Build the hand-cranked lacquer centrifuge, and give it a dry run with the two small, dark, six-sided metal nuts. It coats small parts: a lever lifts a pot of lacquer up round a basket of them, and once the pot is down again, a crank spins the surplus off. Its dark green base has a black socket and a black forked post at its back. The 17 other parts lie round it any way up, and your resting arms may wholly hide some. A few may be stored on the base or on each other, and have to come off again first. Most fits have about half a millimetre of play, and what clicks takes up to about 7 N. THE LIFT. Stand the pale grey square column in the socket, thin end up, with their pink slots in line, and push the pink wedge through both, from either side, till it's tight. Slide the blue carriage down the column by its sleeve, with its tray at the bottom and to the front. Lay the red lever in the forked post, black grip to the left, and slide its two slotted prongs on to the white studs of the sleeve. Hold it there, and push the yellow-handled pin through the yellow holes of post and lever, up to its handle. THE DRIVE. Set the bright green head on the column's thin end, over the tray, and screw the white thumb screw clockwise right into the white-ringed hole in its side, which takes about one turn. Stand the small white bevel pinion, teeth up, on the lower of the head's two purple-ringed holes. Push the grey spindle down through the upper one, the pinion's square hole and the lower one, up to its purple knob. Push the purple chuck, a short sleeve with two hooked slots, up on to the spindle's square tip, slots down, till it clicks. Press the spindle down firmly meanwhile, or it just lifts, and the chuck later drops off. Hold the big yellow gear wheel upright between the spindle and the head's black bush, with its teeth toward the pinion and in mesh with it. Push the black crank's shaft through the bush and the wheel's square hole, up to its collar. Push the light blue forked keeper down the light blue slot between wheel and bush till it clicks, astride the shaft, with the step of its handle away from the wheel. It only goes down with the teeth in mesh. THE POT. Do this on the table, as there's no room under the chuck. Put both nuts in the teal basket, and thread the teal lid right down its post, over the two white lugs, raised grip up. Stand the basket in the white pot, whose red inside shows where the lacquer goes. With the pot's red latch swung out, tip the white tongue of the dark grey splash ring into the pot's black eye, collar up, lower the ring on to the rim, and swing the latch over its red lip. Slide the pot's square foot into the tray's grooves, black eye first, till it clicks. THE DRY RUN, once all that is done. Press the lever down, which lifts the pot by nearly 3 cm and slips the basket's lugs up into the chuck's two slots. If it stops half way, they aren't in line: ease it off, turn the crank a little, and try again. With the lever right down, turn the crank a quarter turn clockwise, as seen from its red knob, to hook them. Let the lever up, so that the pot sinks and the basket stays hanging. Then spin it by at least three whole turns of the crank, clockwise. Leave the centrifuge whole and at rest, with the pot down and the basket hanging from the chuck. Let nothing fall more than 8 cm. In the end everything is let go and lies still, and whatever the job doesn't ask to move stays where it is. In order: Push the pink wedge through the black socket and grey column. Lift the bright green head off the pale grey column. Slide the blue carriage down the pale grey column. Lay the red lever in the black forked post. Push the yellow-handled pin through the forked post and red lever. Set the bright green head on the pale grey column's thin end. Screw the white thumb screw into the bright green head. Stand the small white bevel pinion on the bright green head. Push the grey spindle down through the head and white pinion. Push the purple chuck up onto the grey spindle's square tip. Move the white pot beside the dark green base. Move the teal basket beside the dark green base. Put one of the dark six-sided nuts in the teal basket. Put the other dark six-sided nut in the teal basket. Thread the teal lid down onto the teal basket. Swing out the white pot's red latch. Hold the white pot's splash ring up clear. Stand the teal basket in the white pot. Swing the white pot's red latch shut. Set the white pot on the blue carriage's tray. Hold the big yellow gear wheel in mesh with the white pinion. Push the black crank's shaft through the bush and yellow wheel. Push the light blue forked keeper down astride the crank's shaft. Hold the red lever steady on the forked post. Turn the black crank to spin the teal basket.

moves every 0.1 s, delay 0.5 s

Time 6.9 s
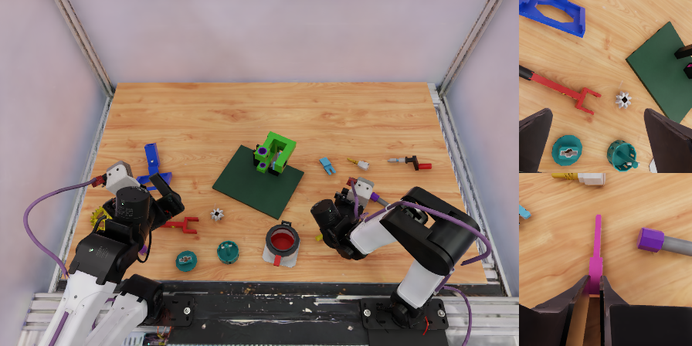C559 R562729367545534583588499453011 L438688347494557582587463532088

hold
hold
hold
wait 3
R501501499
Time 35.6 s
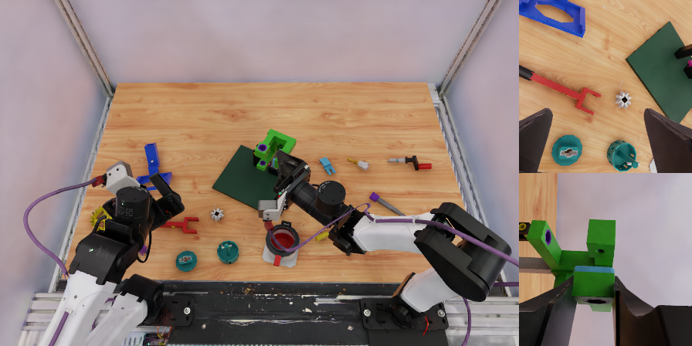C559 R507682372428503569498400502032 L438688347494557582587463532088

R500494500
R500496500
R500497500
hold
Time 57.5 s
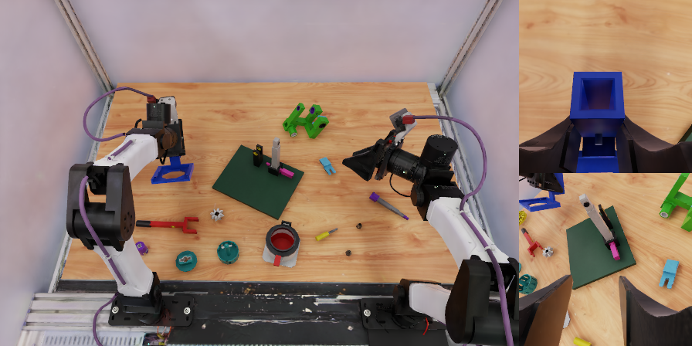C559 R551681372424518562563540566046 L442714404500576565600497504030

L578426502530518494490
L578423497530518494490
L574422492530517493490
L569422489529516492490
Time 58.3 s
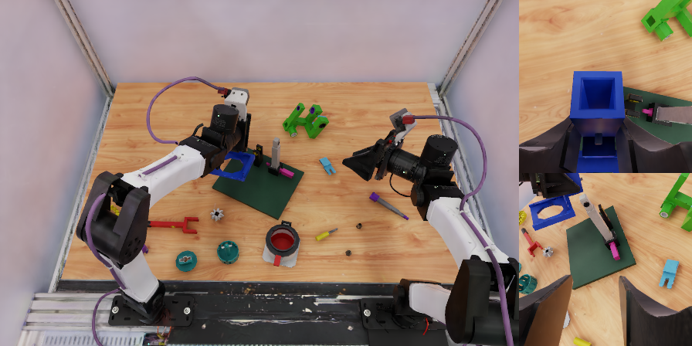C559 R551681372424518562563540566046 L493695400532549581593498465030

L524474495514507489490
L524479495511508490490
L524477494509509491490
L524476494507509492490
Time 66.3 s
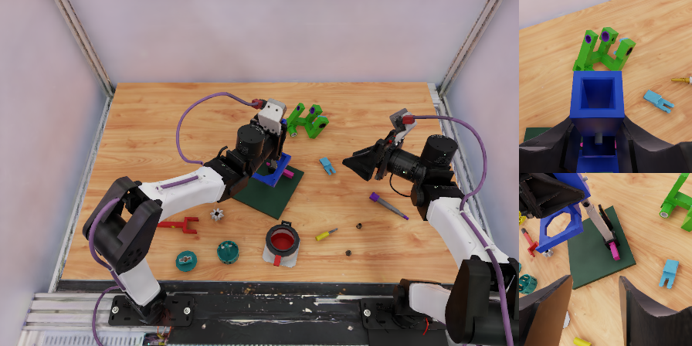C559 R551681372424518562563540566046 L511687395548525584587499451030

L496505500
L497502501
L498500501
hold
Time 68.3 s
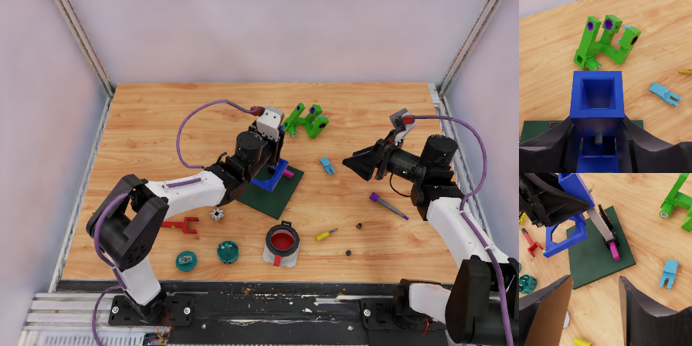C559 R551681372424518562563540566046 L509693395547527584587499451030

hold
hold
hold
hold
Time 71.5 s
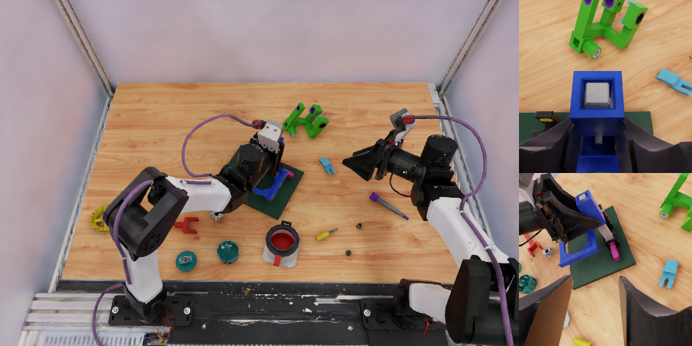C559 R551681372424518562563540566046 L510707395547528584587500451030

L499529497
L499521497
L498518495498500502490
L496517493496500504490
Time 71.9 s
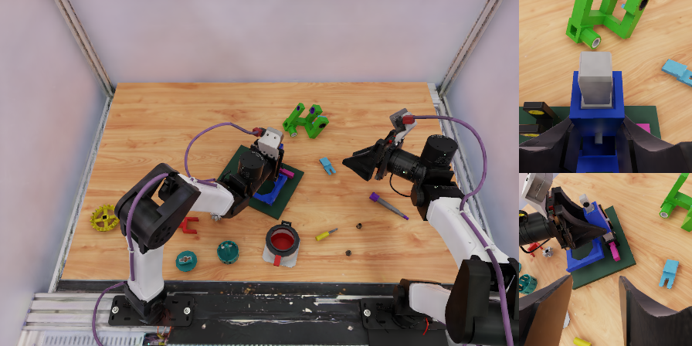C559 R551681372424518562563540566046 L510715395547527584587500451030

L499508496498500502490
L501500499500500500490
hold
hold
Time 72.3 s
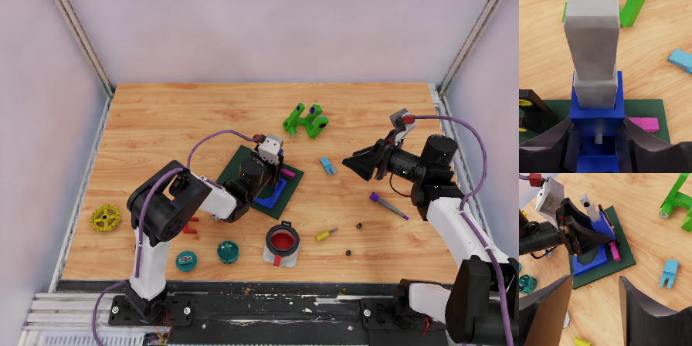C559 R551681372424518562563540566046 L510719395547527584587500451030

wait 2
L501500499500500500516
L501500499500500500516
L501501499500500500515
L499505499
L497508499498499502500
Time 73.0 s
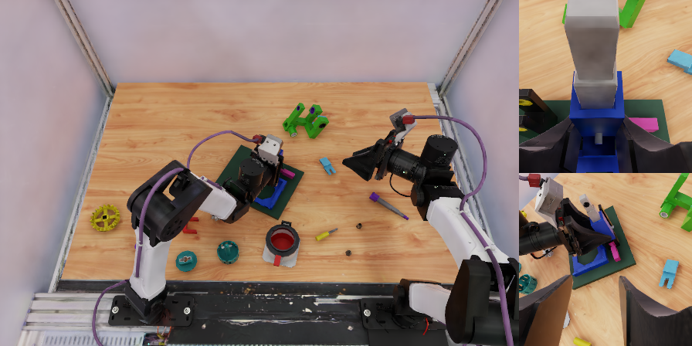C559 R551681372424518562563540566046 L510719395547526584587500451030

L496508499497499502500
L497508499497499502500
L497508499497499502500
L497507499498499502500
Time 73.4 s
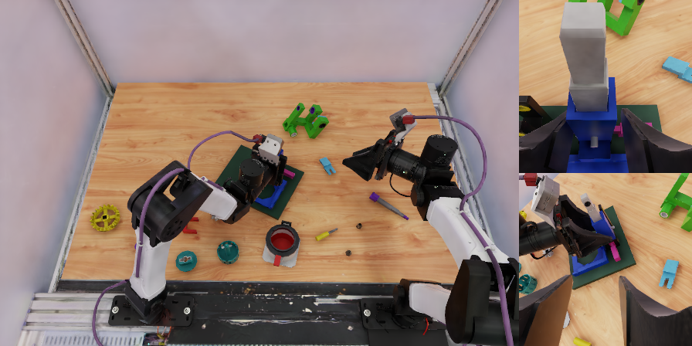C559 R551681372424518562563540566046 L511717395548523584587499450045

L498506499
L499504499
L499503500
L500503499
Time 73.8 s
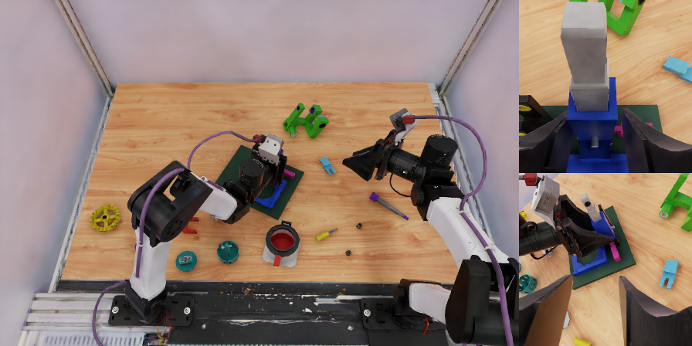C559 R551681372424518562563540566046 L511717395548524585587499451045

L500502500
hold
hold
hold
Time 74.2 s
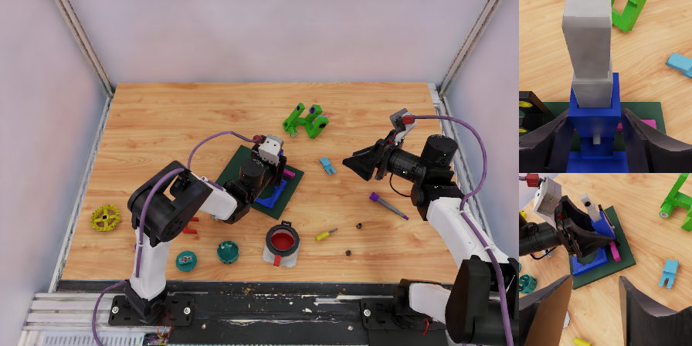C559 R551681372424518562563540566046 L510718395547525585588500452045

hold
L495497492499500500528
L489495484498500501528
L486483476497500502520
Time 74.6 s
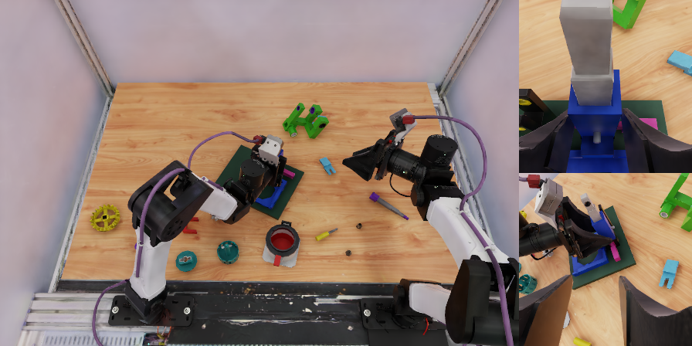C559 R551681372424518562563540566046 L510719395547526585588500452045

L487463473
L490438482499500500500
L488429489496500501500
L471467496484496508500
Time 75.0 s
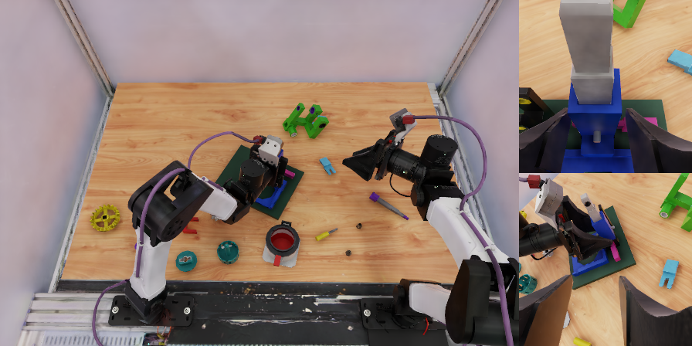C559 R551681372424518562563540566046 L508722392546530584588501452072

L457504500474493514500
L439541494463490518500
L430560483456490520500
L430554468454490518500
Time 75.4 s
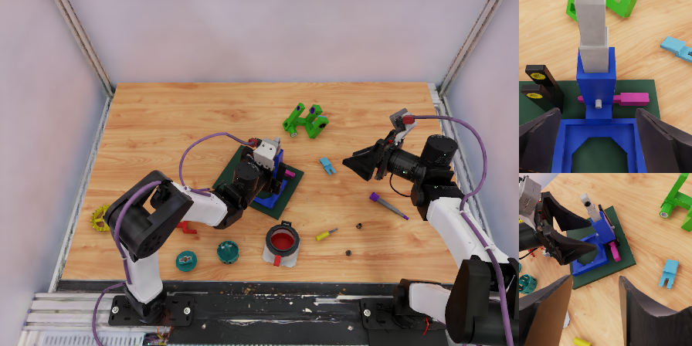C559 R551681372424518562563540566046 L505708386547530583587501451072

L433543460454489515500
L435531449453488512500
L435523441452486510500
L440512435453485508500
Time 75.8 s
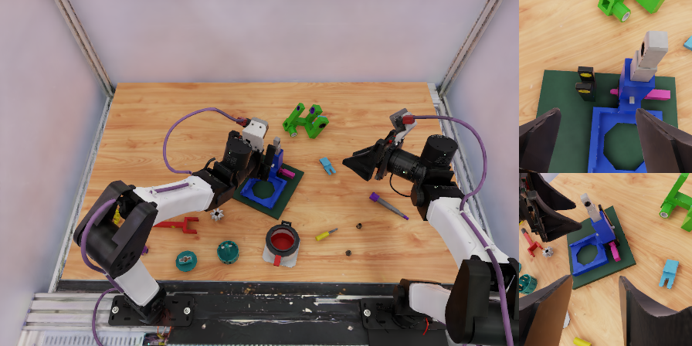C559 R551681372424518562563540566046 L490709389532555578592503461072

L445504431455485506500
L455497432459486504500
L462492434462486502500
L473499447470489501500
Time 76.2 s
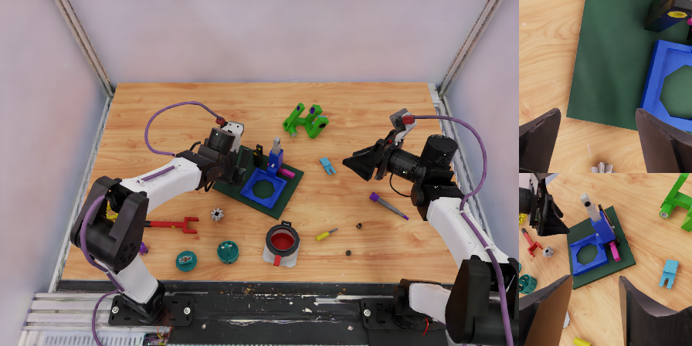C559 R551681372424518562563540566046 L469719381512584552596503473072

L481506459477491499500
L491513471484494499500
L496515479488496498500
L499512483491498499500
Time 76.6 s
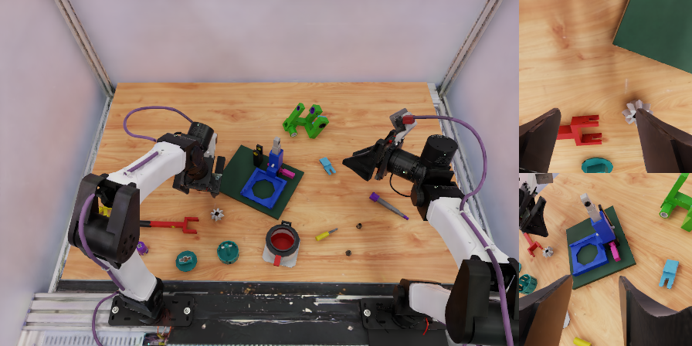C559 R551681372424518562563540566046 L453720366501598520599502487073

L500507487494498498500
L500502490496498498500
L500501491496498498500
L501500492497498498500
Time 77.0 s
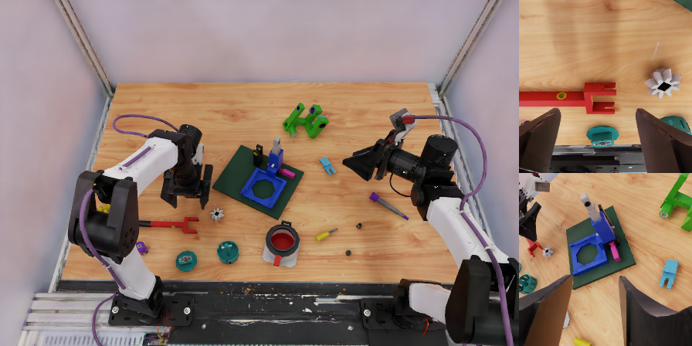C559 R551681372424518562563540566046 L449722359499600505600502494073

L501500492497498498500
L500500492497498498500
L500499494497499499500
L500498496
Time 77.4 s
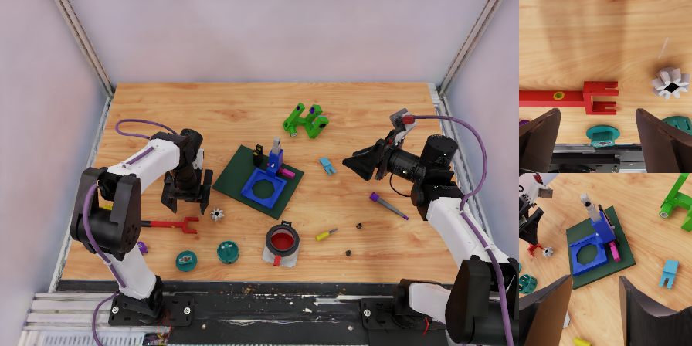C559 R551681372424518562563540566046 L449724357498600502600502494073

L500498497
L500498498
L500498499
hold
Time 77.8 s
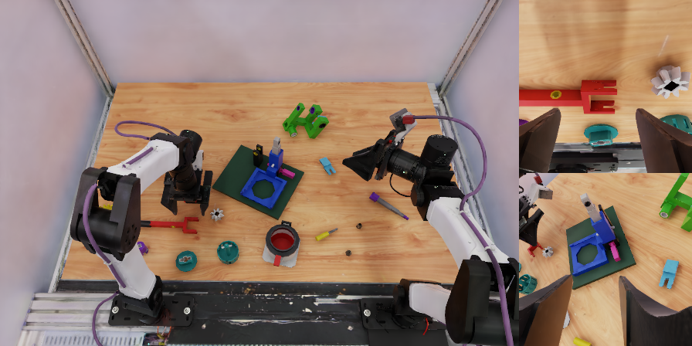C559 R551681372424518562563540566046 L449724356500600500600500496073

L500498501
L500498502
L500499502
L501499503
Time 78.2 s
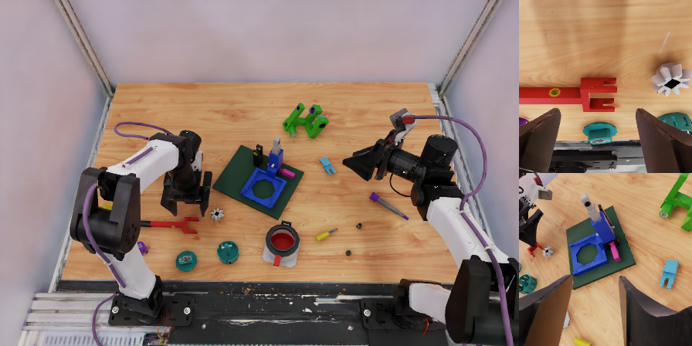C559 R551681372424518562563540566046 L449724355500600499600500496073

L501499503
L501499503
L501499503
L500499503
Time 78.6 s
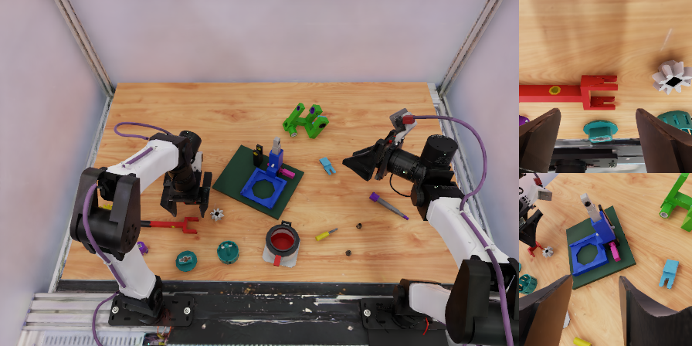C559 R551681372424518562563540566046 L449724355500600498600500496073

L500499502
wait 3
L499505501
L499510501
L499515501
L498519499
L498519497
L497520495
L498519496
L497520496
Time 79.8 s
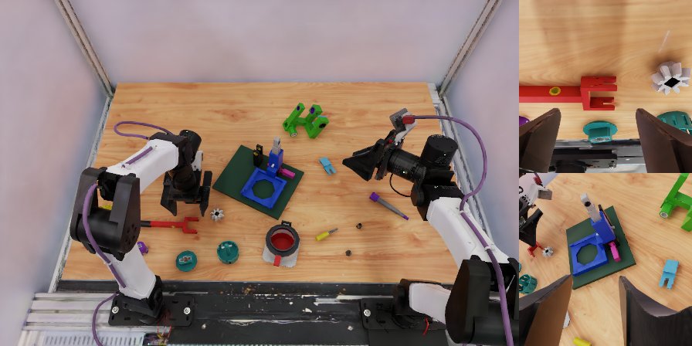C559 R551681372424518562563540566046 L449724356500600500600500496073

L497520496
L497520496
L497520495
L497517495
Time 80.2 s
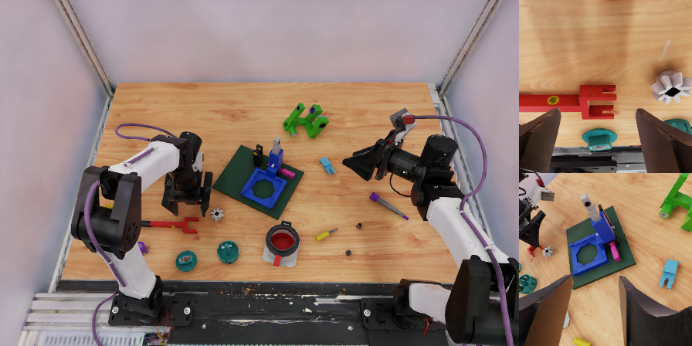C559 R551681372424518562563540566046 L449727357501600501600499496073

L497514495
L497512495
L497511495
L497511494
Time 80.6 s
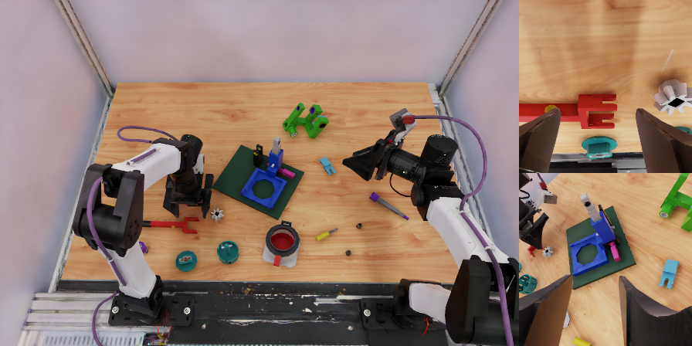C559 R551681372424518562563540566046 L449730357501600500600499496073

L497510493497500502500
L497509494
L498505497
L499502499
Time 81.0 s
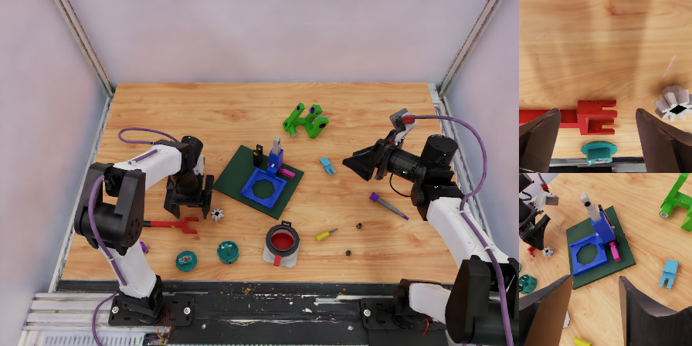C559 R551681372424518562563540566046 L449731357501600501600499496073

hold
L499500500501500500460
L499499500501500500460
L499499500500500500462
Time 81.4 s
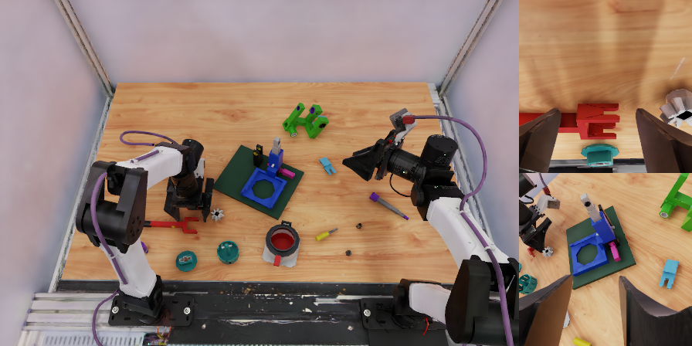C559 R551681372424518562563540566046 L449733355500600498600500496073

L500498501500500500486
L500498501501500500487
L500498501500500500487
L500498501
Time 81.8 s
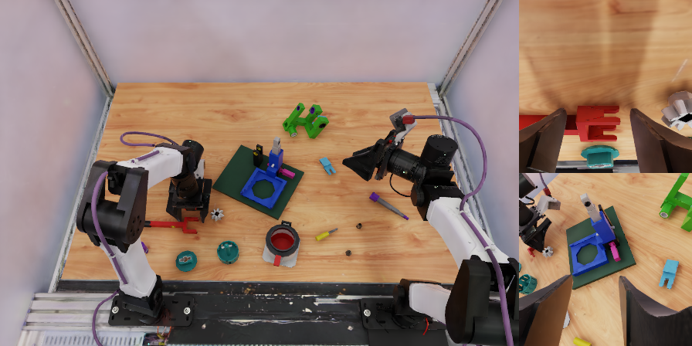C559 R551681372424518562563540566046 L449734355500600498600500496038

L500498501
L500498502
L500498502
L500498502
L500498502
L500498502
L500498502
L500498502
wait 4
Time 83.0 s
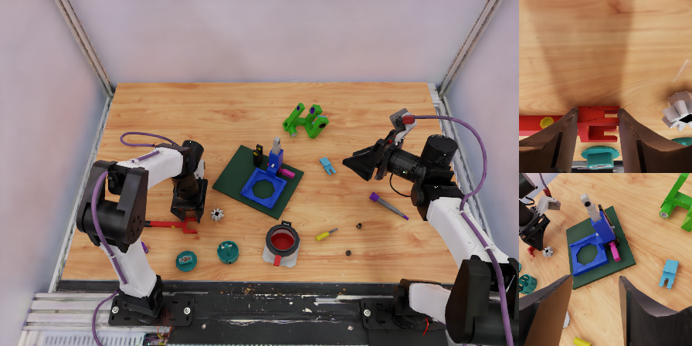C559 R551681372424518562563540566046 L449734355500600499600500496038

L501488498
L502477496499501500490
L498467513506502504490
L495461528514503507490
L492471551525503512490
L490483566532504516490
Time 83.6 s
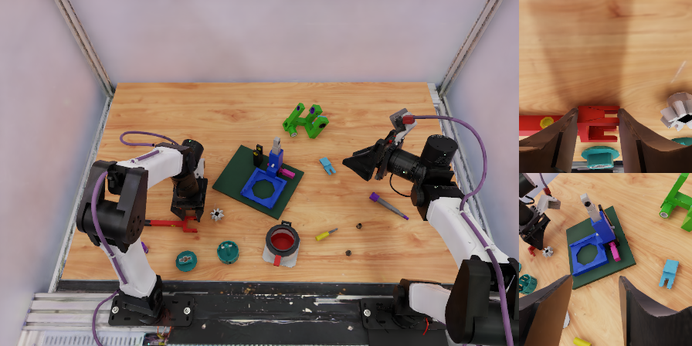C559 R551681372424518562563540566046 L449733356500600499600500496038

L491487578538502518490
L493484590543501519490
L495474595547497519490
L496467596550494519490
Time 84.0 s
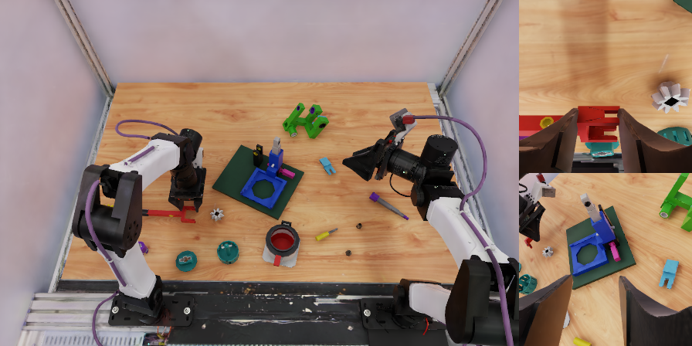C559 R551681372424518562563540566046 L447723363496599510600504495038

L498467590551489516490
L500468585553485513490
L499474570552481508490
L498480556551478505490
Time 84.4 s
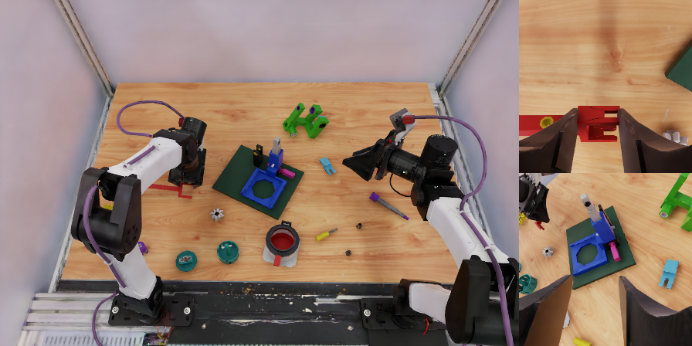C559 R551681372424518562563540566046 L445718386479586547597524499038

L496481537550476501490
L494477526551474498490
L493477510549474494490
L492478500548474491490
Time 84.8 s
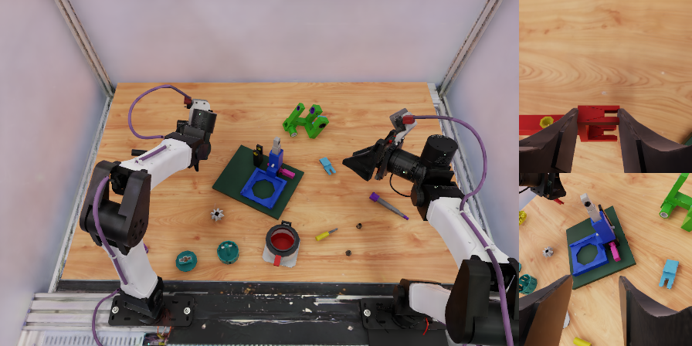C559 R551681372424518562563540566046 L445712407465559573593533518038

L492486490542476489490
L492493485537479487490
L495507485527486489490
L497519488518491492490
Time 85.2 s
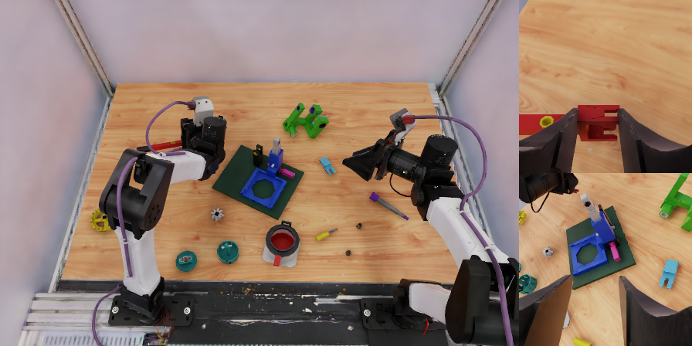C559 R551681372424518562563540566046 L443712416448526581585523547038

L500524492511496495490
L502525493506498497490
L503515494505500498490
L504507495505500498490
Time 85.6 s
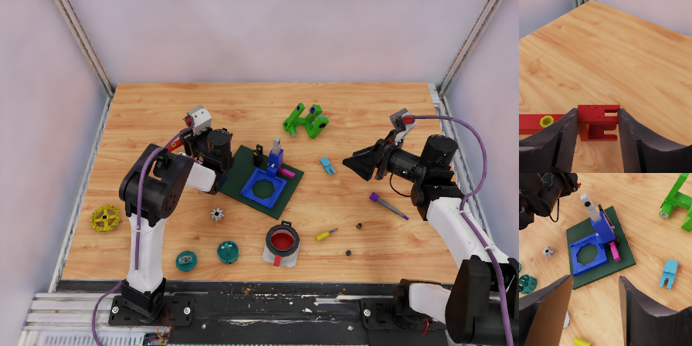C559 R551681372424518562563540566046 L441710415434505575575499566038

L504503496504501498490
L504504496503501498490
L504505496
L504506496
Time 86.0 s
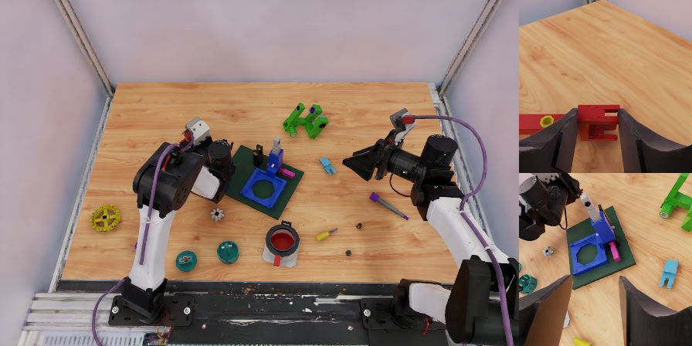C559 R551681372424518562563540566046 L440717413430502572572494570038

L504506496
L502506497
L501503498
hold
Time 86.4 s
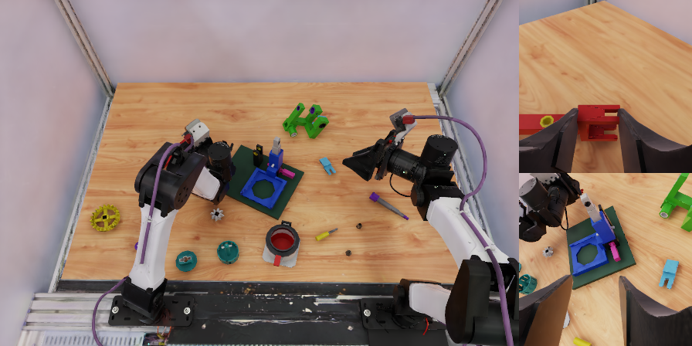C559 R551681372424518562563540566046 L440717414430501572571492570038

hold
hold
hold
hold
